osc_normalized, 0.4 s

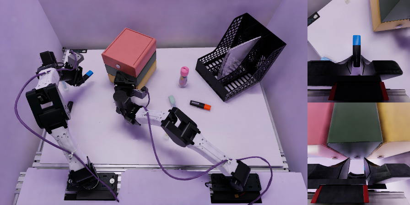R 477 209 119, 100 -5 1, 1 3 -100, 46. L 487 414 86, 60 -43 -67, -58 -82 0, 26. Camera -171 25 972, 50 2 -86, 1 -100 -1

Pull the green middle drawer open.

[0.002, -0.003, -0.004, 0.000, 0.000, 0.000, -0.11, 0.000, 0.000, 0.000, 0.000, 0.000, 0.000, 1.00]
